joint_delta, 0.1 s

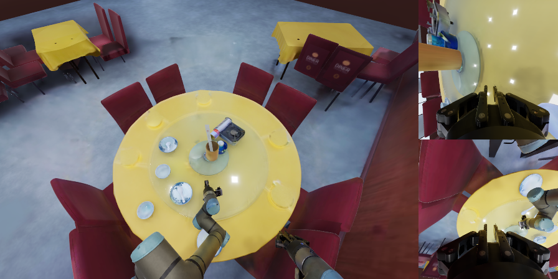R joints 45 -128 111 -95 -71 -41, 369 -303 407, 46 1 -89, -1 100 0, 19. L joints 52 -57 111 -174 -57 -133, 685 64 49, 65 17 -74, -72 -18 -67, 17. Camera 312 24 1224, 55 3 -83, 5 -100 0

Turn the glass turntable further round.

R500500500500500500501 L482504480548523445501
